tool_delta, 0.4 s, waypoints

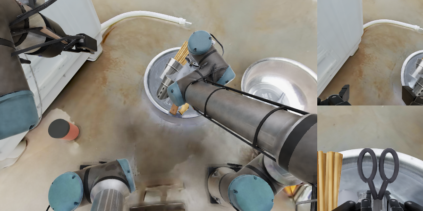R 196 700 446, 22 94 27, 77 0 -64, 24. L -229 363 291, -2 88 47, 100 1 2, 88. Camera 788, 0 94 33, 100 1 0

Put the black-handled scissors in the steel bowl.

R561543378500500500476
